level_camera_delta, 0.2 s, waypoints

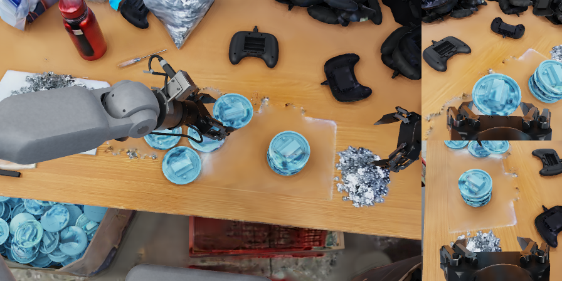R 339 1018 323, -45 88 13, 24 -3 97, 87. L 32 1073 406, 59 77 25, 52 -12 -85, 82. Camera 1142, 0 95 31, 100 0 0

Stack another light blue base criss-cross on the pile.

R500498501501500500501 L506496500503518498493
